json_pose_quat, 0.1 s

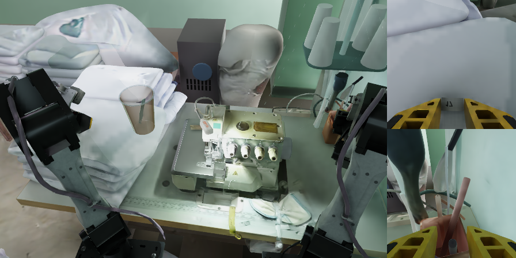R 441 -395 137, 96 -22 -18, -22 -97 0, 28. L 343 411 158, 72 -37 -58, -42 -91 6, 21. Camera -252 -19 699, 72 12 -68, 11 -99 -5
{"right": {"position": [0.441, -0.395, 0.137], "rotation": [0.072, 0.763, -0.086, 0.637], "gripper": 0.028}, "left": {"position": [0.343, 0.411, 0.158], "rotation": [0.122, 0.872, -0.179, 0.439], "gripper": 0.021}}

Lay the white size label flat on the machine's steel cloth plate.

{"right": {"position": [0.434, -0.396, 0.156], "rotation": [0.071, 0.754, -0.082, 0.648]}, "left": {"position": [0.320, 0.377, 0.172], "rotation": [0.121, 0.854, -0.235, 0.449], "gripper": 0.017}}
